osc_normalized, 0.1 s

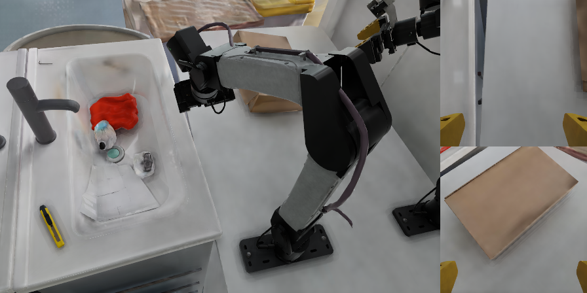R 408 -99 218, 51 59 -63, 72 -69 -6, 94. L 369 309 120, 56 -15 -82, 2 -98 19, 78. Camera -169 448 670, 56 -21 -80, -23 -97 9

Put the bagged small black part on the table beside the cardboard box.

[0.002, -0.006, 0.001, 0.002, -0.004, -0.001, -1.00, -0.052, 0.070, -0.010, 0.004, 0.032, 0.001, -0.65]
